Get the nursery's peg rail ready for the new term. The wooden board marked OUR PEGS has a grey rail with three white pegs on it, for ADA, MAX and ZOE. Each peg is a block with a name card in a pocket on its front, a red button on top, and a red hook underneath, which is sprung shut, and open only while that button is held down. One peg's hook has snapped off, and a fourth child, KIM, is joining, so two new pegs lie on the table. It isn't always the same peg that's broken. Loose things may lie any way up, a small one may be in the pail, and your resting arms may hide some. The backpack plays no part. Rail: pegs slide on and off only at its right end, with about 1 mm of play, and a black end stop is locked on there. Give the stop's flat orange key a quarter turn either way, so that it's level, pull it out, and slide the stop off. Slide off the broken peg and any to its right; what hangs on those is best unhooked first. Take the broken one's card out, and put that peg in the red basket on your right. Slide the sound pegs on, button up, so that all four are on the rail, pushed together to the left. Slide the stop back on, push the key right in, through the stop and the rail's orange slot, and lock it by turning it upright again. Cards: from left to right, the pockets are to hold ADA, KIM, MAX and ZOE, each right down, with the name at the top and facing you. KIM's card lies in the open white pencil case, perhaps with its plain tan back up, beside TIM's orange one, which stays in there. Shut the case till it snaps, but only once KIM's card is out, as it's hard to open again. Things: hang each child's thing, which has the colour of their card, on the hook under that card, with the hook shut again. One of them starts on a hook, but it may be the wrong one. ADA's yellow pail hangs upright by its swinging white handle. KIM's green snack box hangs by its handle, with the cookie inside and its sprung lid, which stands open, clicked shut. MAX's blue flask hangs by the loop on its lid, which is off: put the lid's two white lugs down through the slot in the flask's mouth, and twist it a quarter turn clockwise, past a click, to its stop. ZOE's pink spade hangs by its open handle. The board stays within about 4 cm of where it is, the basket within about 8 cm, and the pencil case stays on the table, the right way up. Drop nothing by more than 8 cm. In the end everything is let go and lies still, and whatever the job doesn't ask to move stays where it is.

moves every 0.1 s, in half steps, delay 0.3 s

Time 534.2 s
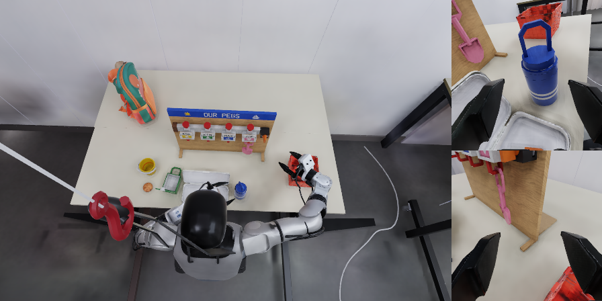C563 R561728360433523570572499569062e568700293 L506746331587525543540517410066e428739286

R503508497 L517514492483496494500
R500506498 L515516489483496494500
L515516489483496494500
Re502510490 L513512489485496494500
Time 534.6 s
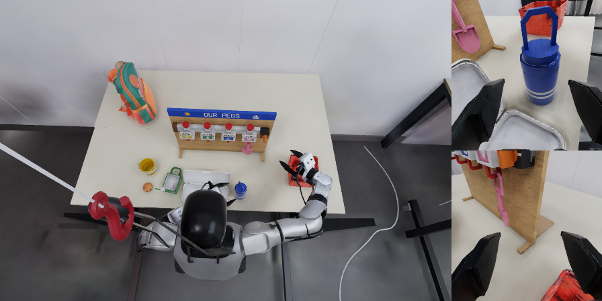C563 R561726362433521571572497569062e568700292 L508748331586526544543510410066e430741285

Re502510490 L511506488491500496500
R500494502 L507504487
R499488504 L507500487
L507498487
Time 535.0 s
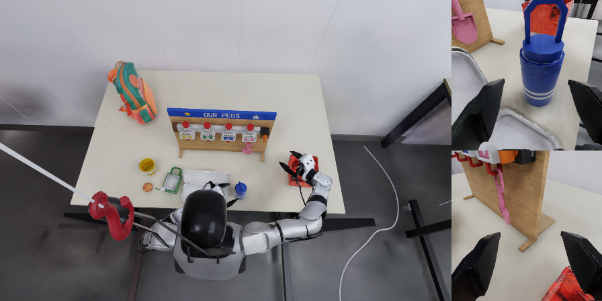C563 R561727361433523570572499569062e568701292 L509750331585527545546502411066e432742284

R501504496 L507496487
R501504496 L507496489
L506496491
L503498495
